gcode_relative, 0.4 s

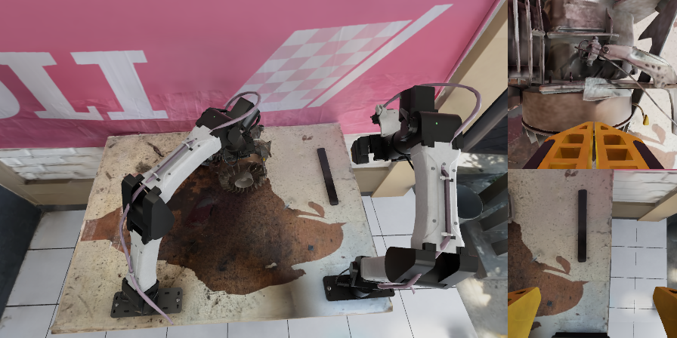R 270 -351 320, 46 -1 -89, 2 -100 1, 94. L 380 9 214, 39 -14 -91, 10 -98 19, 0. Camera -162 -6 917, 56 -2 -83, -7 -100 -2

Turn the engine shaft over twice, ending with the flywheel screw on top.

T2 G91 G1 X-2.9 Y28.9 Z-20.8 A2.1 B0.2 C-0.1 S0.0
